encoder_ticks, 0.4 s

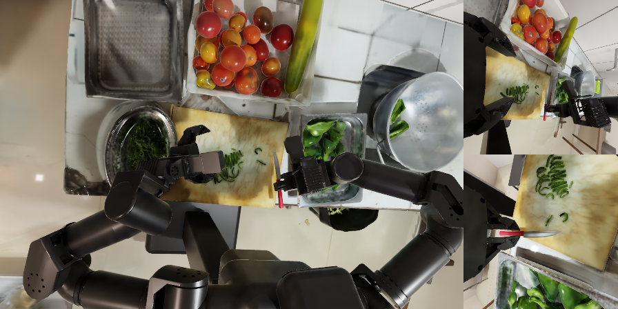R joints 78 -140 -56 -121 -176 30 -67, 209 -126 204, -34 -10 -93, 27 -96 0, 15. L joints 2 62 11 -151 38 69 -50, 319 157 321, 20 -61 -76, -95 -31 0, 103. Camera 385 339 1195, -8 -26 -96, 14 -96 25
2935,455,1415,674,47,2388,1289,15,2069,2750,2171,325,2476,2832,1481,103

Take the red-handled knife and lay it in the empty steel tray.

2940,457,1399,673,17,2352,1283,0,2073,2752,2173,324,2474,2829,1482,103
